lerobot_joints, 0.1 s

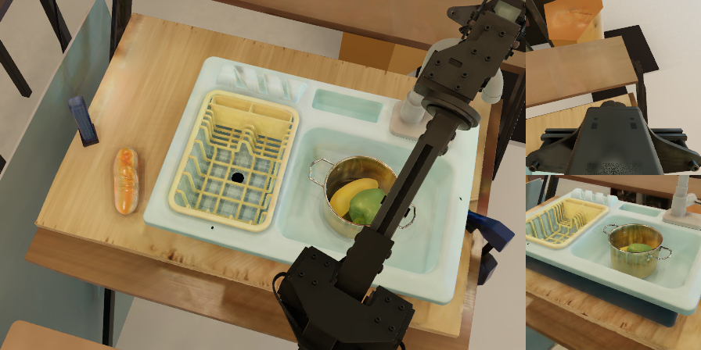R joints -14 26 -45 1 65 -2, 490 -124 232, 67 -16 -72, -23 -97 0, 0. Camera 4 -12 768, 41 13 -90, 30 -95 0
{"j1.pos": -14.4, "j2.pos": 26.2, "j3.pos": -45.4, "j4.pos": 1.4, "j5.pos": 64.9, "j6.pos": -2.0, "grip.pos": 0}

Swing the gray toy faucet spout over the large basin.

{"j1.pos": -14.3, "j2.pos": 24.9, "j3.pos": -43.8, "j4.pos": 1.2, "j5.pos": 63.3, "j6.pos": -1.7, "grip.pos": 0}
